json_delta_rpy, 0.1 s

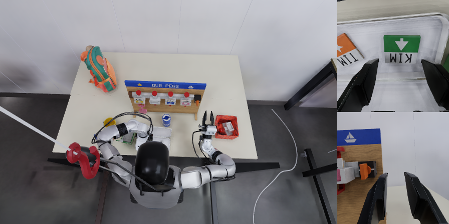R 339 -246 208, 89 -3 45, 0 -100 -5, 21. L 235 95 28, 0 0 -100, 15 99 0, 58. Camera -107 -45 1069, 46 1 -89, 4 -100 1

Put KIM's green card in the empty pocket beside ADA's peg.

{"right": {"grip": 0.27}, "left": {"position": {"x": 0.1, "y": -0.1, "z": -1.3}}}
